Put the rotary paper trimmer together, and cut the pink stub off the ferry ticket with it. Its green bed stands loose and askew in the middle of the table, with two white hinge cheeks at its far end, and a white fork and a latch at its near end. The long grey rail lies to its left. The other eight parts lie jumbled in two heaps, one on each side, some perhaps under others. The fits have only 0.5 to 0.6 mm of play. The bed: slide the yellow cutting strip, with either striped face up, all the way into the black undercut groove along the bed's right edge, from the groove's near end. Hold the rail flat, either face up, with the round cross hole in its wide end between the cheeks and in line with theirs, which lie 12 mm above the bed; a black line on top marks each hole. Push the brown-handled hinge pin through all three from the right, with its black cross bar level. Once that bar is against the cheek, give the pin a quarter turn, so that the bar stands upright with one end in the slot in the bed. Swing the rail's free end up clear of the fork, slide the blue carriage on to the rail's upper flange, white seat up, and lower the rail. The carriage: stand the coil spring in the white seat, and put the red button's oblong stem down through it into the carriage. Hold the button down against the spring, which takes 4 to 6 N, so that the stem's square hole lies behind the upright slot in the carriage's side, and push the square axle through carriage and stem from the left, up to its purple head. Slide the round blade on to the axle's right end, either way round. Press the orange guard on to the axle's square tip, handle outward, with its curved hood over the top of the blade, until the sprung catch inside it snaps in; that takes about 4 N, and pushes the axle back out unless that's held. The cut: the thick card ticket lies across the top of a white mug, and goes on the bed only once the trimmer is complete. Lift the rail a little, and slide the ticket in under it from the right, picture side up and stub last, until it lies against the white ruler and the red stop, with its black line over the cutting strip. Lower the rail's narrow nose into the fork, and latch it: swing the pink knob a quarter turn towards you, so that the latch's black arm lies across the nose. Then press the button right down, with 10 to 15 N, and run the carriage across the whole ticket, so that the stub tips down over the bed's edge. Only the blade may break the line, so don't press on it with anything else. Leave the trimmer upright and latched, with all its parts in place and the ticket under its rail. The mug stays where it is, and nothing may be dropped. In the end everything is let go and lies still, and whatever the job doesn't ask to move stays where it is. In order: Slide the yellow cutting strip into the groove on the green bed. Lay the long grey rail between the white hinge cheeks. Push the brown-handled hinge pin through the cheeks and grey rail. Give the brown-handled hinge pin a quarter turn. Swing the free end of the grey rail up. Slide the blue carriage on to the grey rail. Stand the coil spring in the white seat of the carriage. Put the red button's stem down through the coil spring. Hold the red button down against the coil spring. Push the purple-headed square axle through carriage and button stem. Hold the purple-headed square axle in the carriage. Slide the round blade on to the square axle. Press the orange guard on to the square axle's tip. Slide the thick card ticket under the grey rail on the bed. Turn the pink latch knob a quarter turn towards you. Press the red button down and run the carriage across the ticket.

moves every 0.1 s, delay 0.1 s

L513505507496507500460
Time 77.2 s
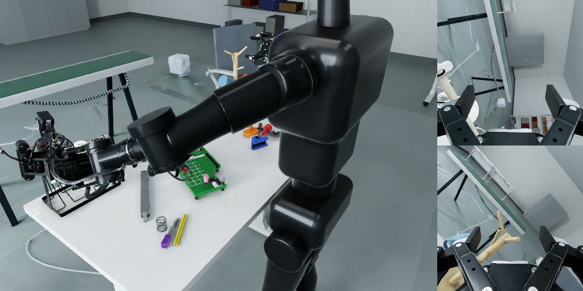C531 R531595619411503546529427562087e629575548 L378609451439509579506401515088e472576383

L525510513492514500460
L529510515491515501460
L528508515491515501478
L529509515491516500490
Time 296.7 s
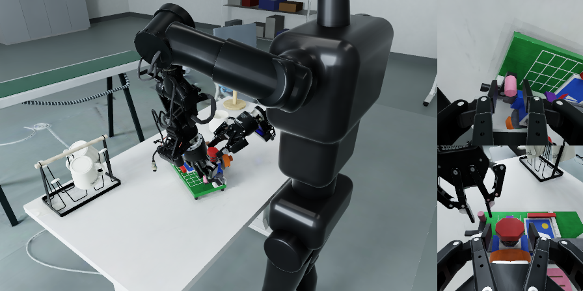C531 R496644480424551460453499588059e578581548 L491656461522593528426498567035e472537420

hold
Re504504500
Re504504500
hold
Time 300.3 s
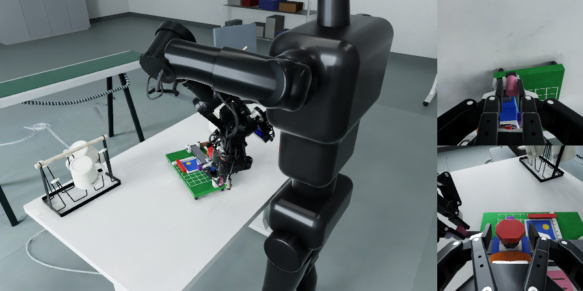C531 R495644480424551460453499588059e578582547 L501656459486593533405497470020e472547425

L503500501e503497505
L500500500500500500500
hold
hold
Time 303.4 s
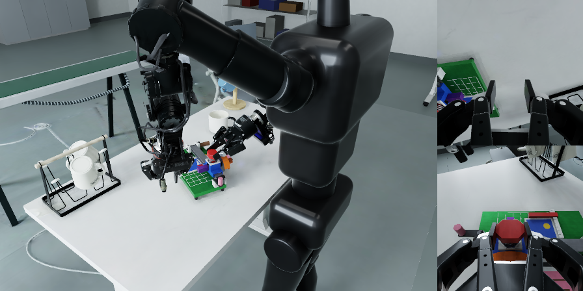C531 R495646480423549459453499588042e579584546 L463640437486593533405497469040e476522391

R503505501 L489497494
R503505501 L490498496
R503505501 L491499496
R503505501 L492499496
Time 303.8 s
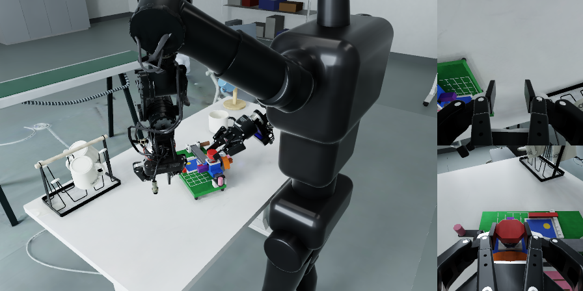C531 R495646480423549459453499588042e579584546 L459640435486593533405497469040e476522389

R503505501 L493498496
R503505501 L493498496e501502492
R503505501 L494499497e501502493
R503505501 L497499500
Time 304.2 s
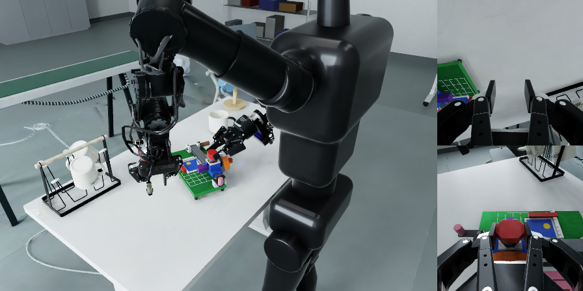C531 R495646480423549459453499588042e579584546 L456639433486593533405496469040e477522387

R503505501
R503505501
R503505501
R503505501
R503505501
R503505501
R503505501
R500506506
R498508510
R496508515
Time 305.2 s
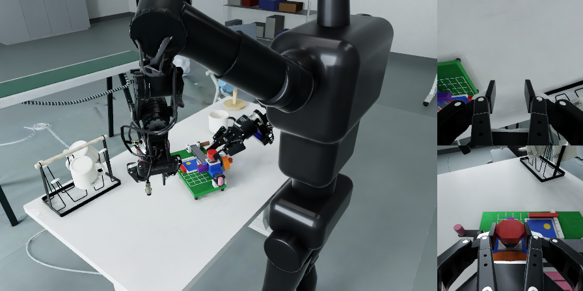C531 R495646480423549458452499588042e579584546 L456639433485593533405496469040e477522386

R494509519502502498490
R492509524503503498490
R491509526503503499490
R490509530504504499490
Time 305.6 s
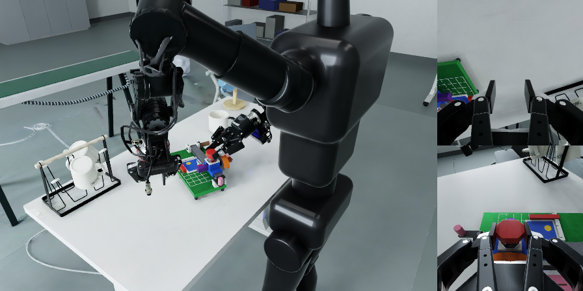C531 R493646481425548455449502586042e578583547 L456639433485593533405496469040e477522386

R490509530504504499490
R493509525503503498490
R494509523502503498490
R492508527503503499490
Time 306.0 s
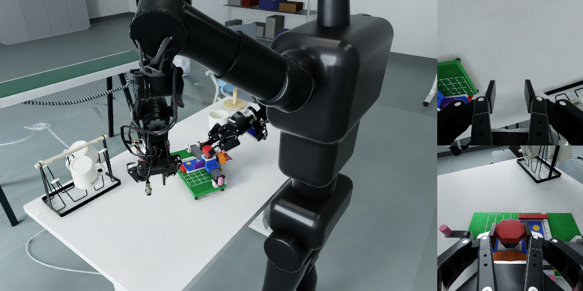C531 R491646486425548455450501586042e579581548 L456639433485593533405496469040e477522386

R490509531504504499504
R488509535505505499490
R493508524503503498493
R494508521502502498493
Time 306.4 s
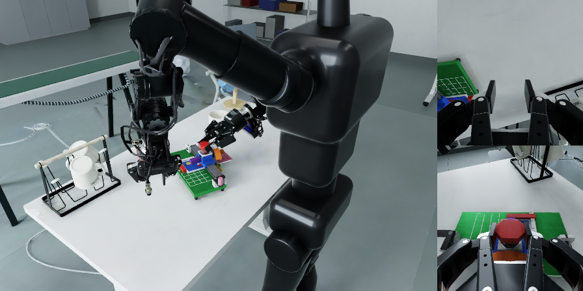C531 R487646493424548457451500587042e578580548 L456639433485593533405496469040e477522386

R494508522502502498493
R494507522502503498490
R495507522502502498490
R495507520502502499490
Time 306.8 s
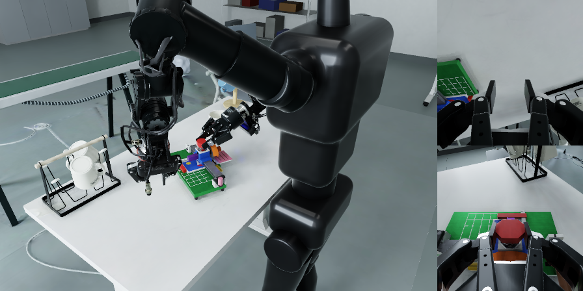C531 R485647498424549457451500587042e578579548 L456639433485593533405496469040e477522386

R496507518502502499490
R498507514
R500507510
R500507509
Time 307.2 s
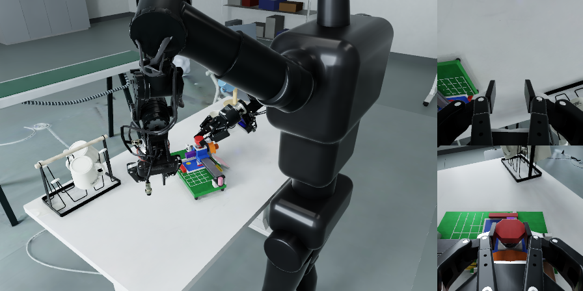C531 R483647503423548458452499588042e578579548 L456639433485593533405496469040e477522386

R499507510
R498507512
R499507511502502498490
R501507508
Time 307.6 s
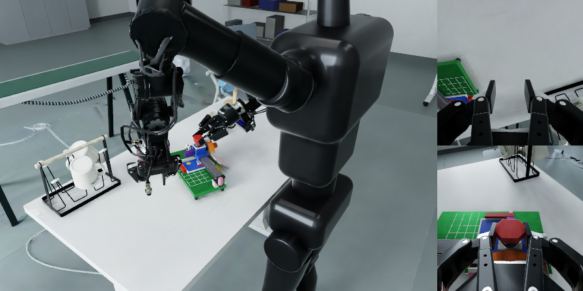C531 R481647505423549458452499588042e577579548 L456639433485593533405496469040e477522386

R502507506
R502507505
R502507505
R502507505
R502507505
R502507505
R502507505
R502503504
R502500503
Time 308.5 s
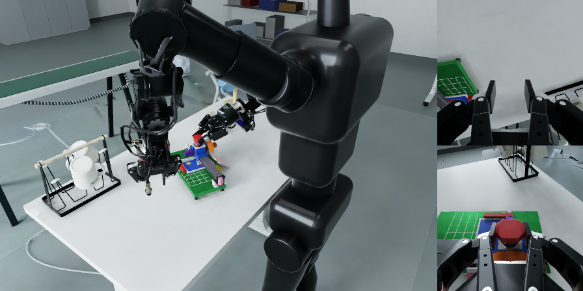C531 R481647505423549458452499588042e577579548 L456639433485593533405496469040e477522386

R502497502
R501494501
R500496500500500499518
R500498500500500500518
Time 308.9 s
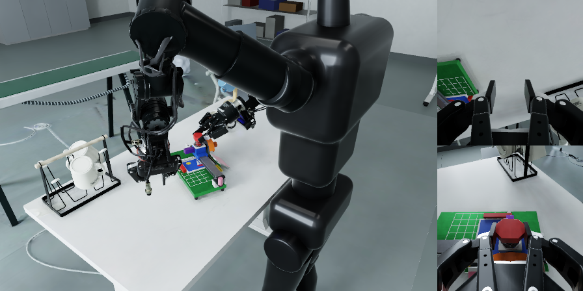C531 R482645506424551460453499588044e578577549 L456639433485593533405496469040e477522386

R500499500500500500514
R500499500
R517487508
R533475516
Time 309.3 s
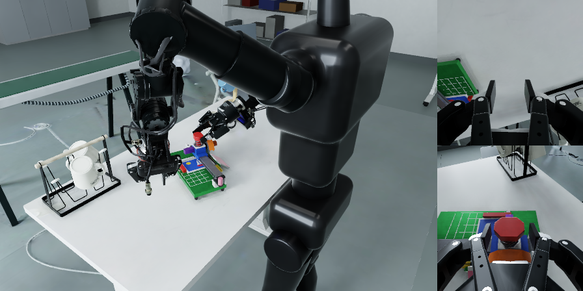C531 R483644506424551460453499588060e579576550 L456639433485593533405496469040e477522386

R536479518
R534488512
R530492508
R519496505
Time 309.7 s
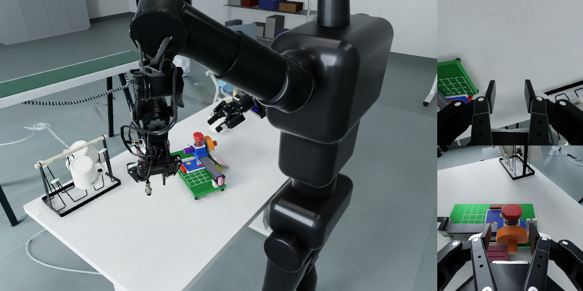C531 R497637512424551460453499588060e591568556 L456639433485593533405496469040e477522386

R516497504
R517498503
R516499503
R513498501
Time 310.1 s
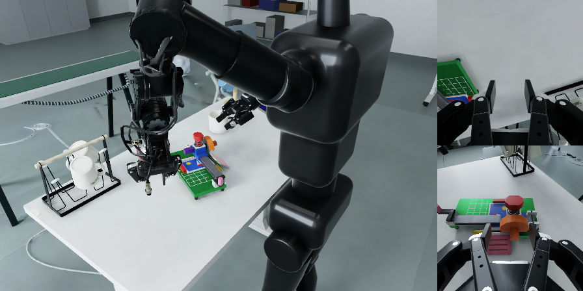C531 R504636514424551460453499588060e598565558 L456639433485593533405496469040e477522386

R511498501
R509499501
R508499500
R508499500
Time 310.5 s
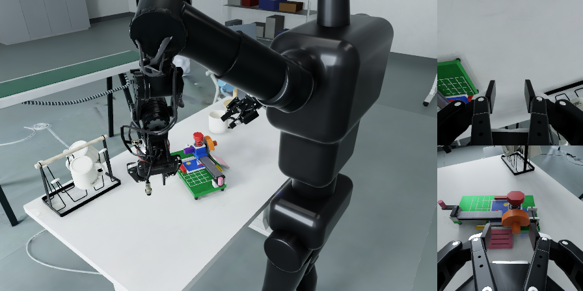C531 R508635515424551460453499588060e601564558 L456639433485593533405496469040e477522386

R508499500
R507499500
R504499499
R502499498
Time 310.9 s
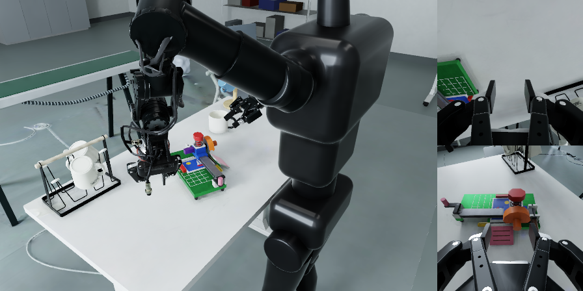C531 R510635516424551460453499588060e603563558 L456639433485593533405496469040e477522386

R501500498
hold
hold
hold
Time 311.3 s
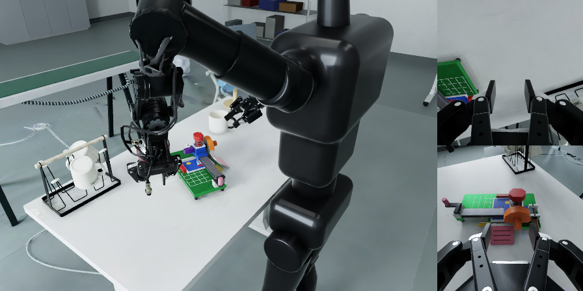C531 R511635515424551460453499588060e603563558 L456639433485593533405496469040e477522386

hold
hold
hold
hold
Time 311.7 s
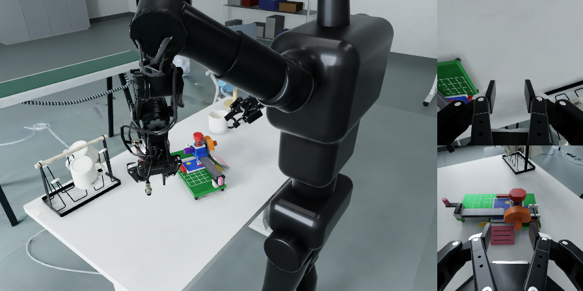C531 R511635515424551460453499588060e603563558 L456639433485593533405496469040e477522386

hold
hold
hold
hold
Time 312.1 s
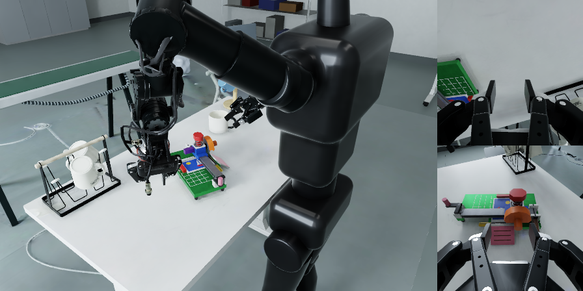C531 R511635515424551460453499588060e603563558 L456639433485593533405496469040e477522386

hold
hold
hold
hold
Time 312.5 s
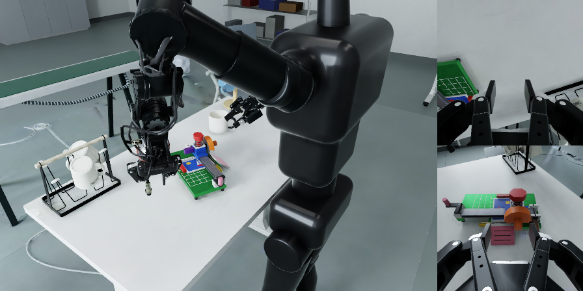C531 R511635515424551460453499588060e603563558 L456639433485593533405496469040e477522386

done
